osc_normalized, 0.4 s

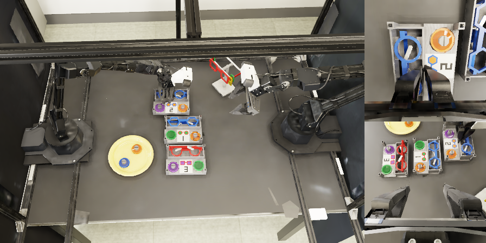R 21 -177 213, 5 71 -70, 100 -8 0, 63. L 172 42 46, -1 -24 -97, -100 5 0, 3. Camera -628 38 1175, 52 -3 -86, -5 -100 0

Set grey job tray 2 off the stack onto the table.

[0.000, 0.000, 0.000, 0.000, 0.000, 0.000, -0.98, 0.005, -0.003, -0.053, 0.000, 0.000, 0.000, 1.00]
